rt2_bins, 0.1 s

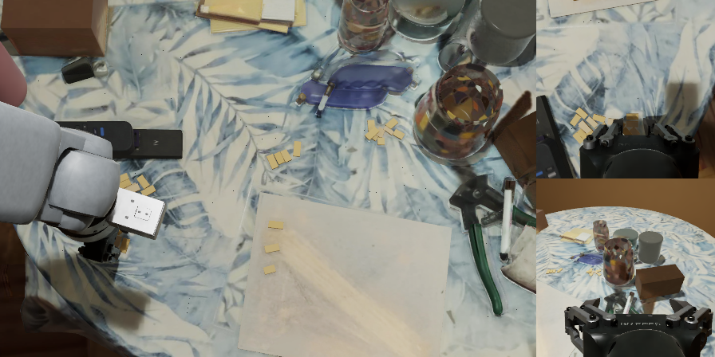R 306 -330 186, 80 23 -56, 28 -96 1, 102. L 345 234 27, -1 0 -100, -96 27 1, 30. Camera 136 31 1041, 29 0 -96, 1 -100 0

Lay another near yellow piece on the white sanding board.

0 128 128 128 128 128 128 0 128 128 126 128 128 128 178
